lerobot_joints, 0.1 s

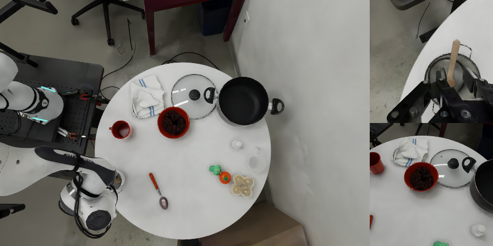R joints -32 27 -4 -121 -4 128 -8, 375 -293 89, -33 15 -93, 43 90 -1, 30. Camera 710 -95 1026, -3 14 -99, 98 17 -1
{"j1.pos": -32.3, "j2.pos": 27.0, "j3.pos": -4.1, "j4.pos": -121.3, "j5.pos": -3.7, "j6.pos": 128.0, "j7.pos": -7.7, "grip.pos": 36}

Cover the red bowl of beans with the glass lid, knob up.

{"j1.pos": -31.5, "j2.pos": 19.8, "j3.pos": -3.2, "j4.pos": -121.5, "j5.pos": -3.1, "j6.pos": 120.8, "j7.pos": -6.6, "grip.pos": 40}
